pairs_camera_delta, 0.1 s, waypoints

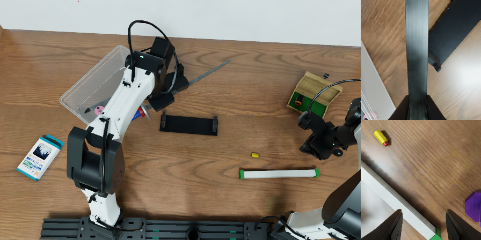R 393 79 852, -28 27 92, 71 -59 39, 39. L -64 -63 855, 5 24 97, 51 83 -23, 14. Camera 933, 2 -41 -91

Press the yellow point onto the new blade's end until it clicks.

R: position x=-41 y=+5 z=+13 rotation rx=+8.3 ry=-14.4 rz=-12.3 grip=-1 | L: position x=-18 y=+1 z=+2 rotation rx=+3.5 ry=+2.8 rz=+17.5 grip=-14
